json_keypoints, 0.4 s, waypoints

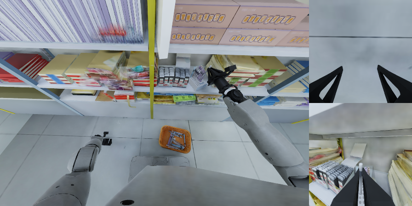R 643 -281 783, 92 37 13, 37 -93 0, 7. L 308 576 49, 0 0 -100, 0 -100 0, 89. Base. Camera 160 61 1153, 53 0 -85, 2 -100 1
{"right": {"points": [532.4, -325.0, 766.9, 637.6, -267.8, 782.5, 647.8, -293.2, 782.5]}, "left": {"points": [308.1, 575.9, 169.2, 308.2, 521.4, 49.2, 308.0, 630.5, 49.3]}, "base": [0.0, 0.0, 0.000]}

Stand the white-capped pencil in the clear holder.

{"right": {"points": [538.8, -322.2, 755.5, 645.1, -267.5, 771.1, 653.4, -288.2, 771.1]}, "left": {"points": [308.2, 575.8, 169.4, 308.4, 521.4, 49.3, 308.2, 630.4, 49.4]}, "base": [-0.3, -0.1, 0.000]}
